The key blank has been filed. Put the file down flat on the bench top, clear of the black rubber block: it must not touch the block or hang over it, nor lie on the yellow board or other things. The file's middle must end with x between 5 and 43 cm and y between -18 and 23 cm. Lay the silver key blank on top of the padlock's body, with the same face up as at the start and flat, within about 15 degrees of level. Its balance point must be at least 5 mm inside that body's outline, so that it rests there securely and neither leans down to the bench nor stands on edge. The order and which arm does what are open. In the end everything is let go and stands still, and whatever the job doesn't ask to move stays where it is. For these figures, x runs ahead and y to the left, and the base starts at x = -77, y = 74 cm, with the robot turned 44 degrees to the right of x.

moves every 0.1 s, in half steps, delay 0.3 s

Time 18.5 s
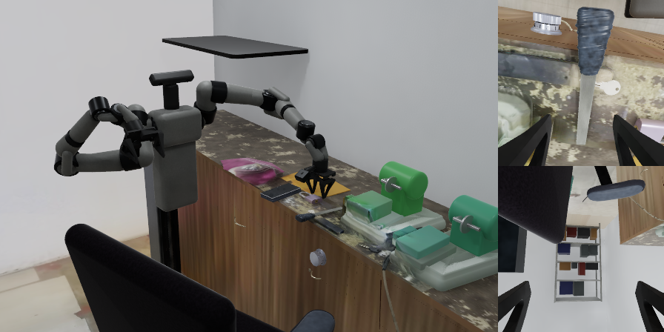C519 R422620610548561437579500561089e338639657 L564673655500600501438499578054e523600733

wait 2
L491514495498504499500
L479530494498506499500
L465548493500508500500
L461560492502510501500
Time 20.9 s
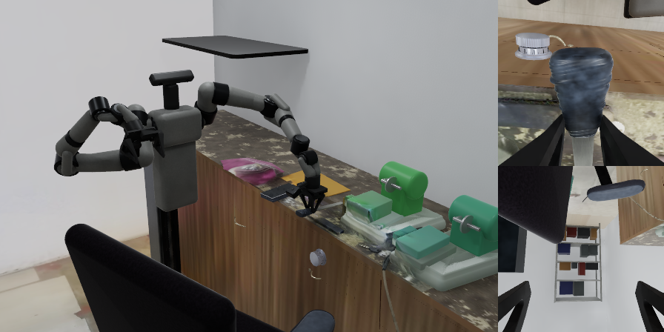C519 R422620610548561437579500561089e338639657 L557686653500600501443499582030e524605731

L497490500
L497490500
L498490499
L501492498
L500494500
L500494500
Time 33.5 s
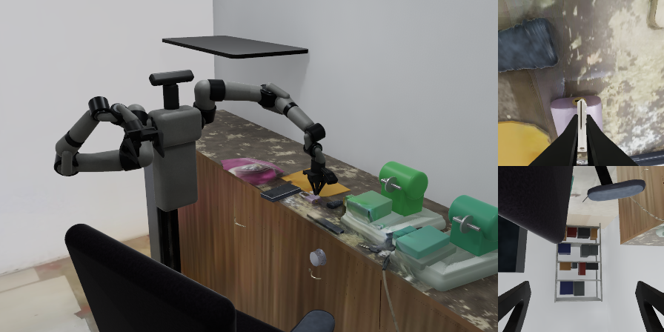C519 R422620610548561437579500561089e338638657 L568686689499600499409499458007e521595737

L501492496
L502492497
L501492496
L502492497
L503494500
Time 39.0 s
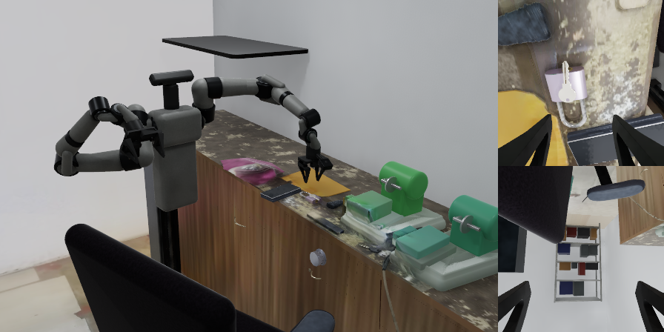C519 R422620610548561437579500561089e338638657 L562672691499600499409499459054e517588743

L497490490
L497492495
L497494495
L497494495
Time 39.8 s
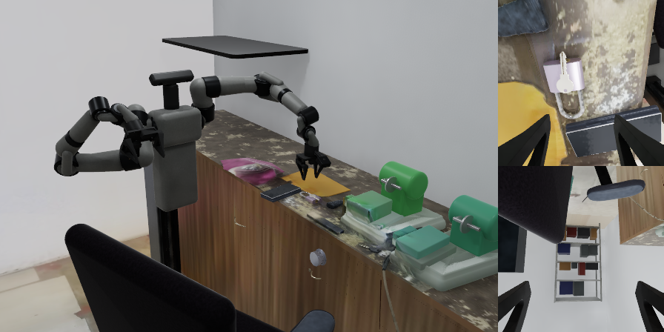C519 R422620610548561437579500561089e338638657 L561670692499600501409499459055e516585744

hold
hold
hold
hold
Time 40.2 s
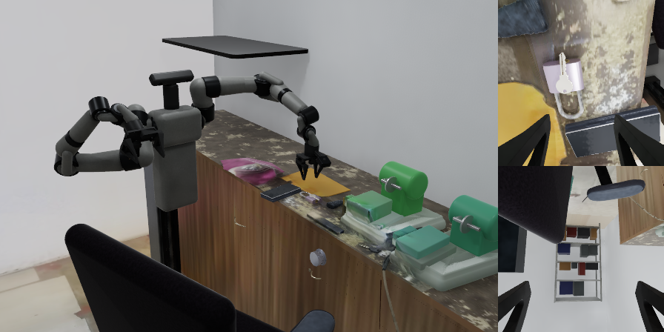C519 R422620610548561437579500561089e338638657 L561669691499600500409499459055e516585743

hold
hold
hold
hold
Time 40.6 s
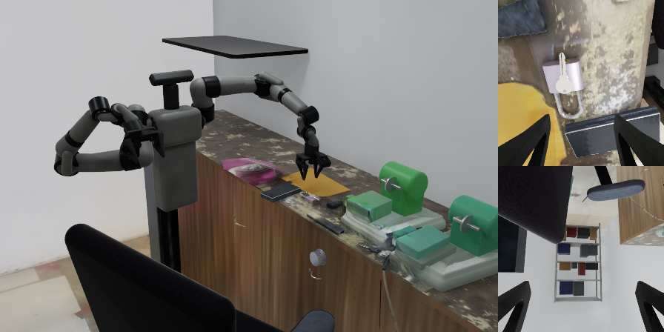C519 R422620610548561437579500561089e338638657 L561669691499600500409499459055e516585743

hold
hold
hold
hold
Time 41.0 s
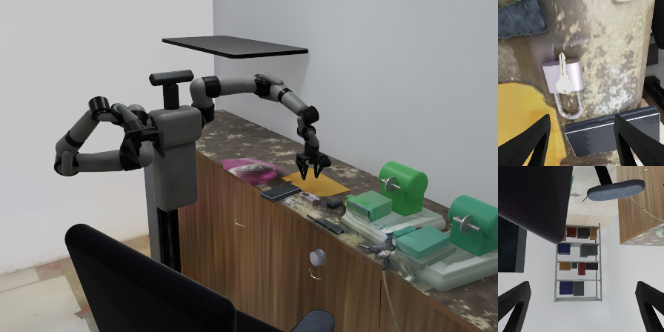C519 R422620610548561437579500561089e338638657 L561669691499600500409499459055e516585743

done
